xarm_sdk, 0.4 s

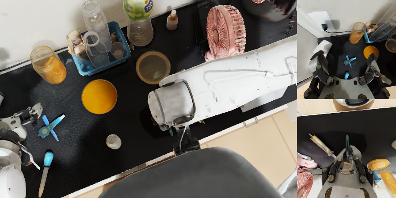R 304 -113 37, 0 0 -100, 6 100 0, 8. L 457 234 200, 80 -15 -58, -16 -99 3, 120. Camera 185 -6 887, 23 -9 -97, -38 -93 0
right.set_servo_cartesian([303.8, -113.1, 36.9, -179.9, -0.1, 176.7])
right.set_gripper_position(54)
left.set_servo_cartesian([456.5, 233.8, 200.3, 176.6, -54.5, -6.1])
left.set_gripper_position(850)

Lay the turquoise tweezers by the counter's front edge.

right.set_servo_cartesian([300.0, -110.8, 35.5, -179.9, -0.1, 179.6])
right.set_gripper_position(0)
